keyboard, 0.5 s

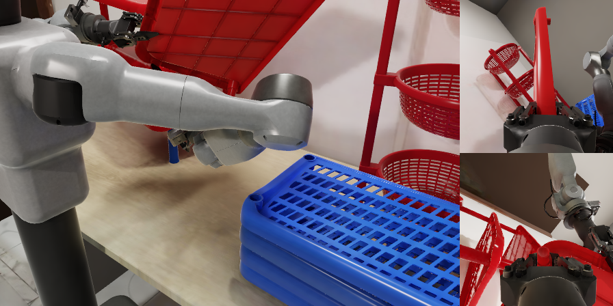R -207 332 1091, -54 -41 73, -18 -79 -58, 23. L -180 208 1019, 91 -11 -40, -25 62 -74, 32. Camera 713, 0 48 88, 100 0 0

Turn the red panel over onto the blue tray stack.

R> d15 r88 w33 i28 e1 l13 x23 L> a10 r39 s14 i28 e1 l13 x32
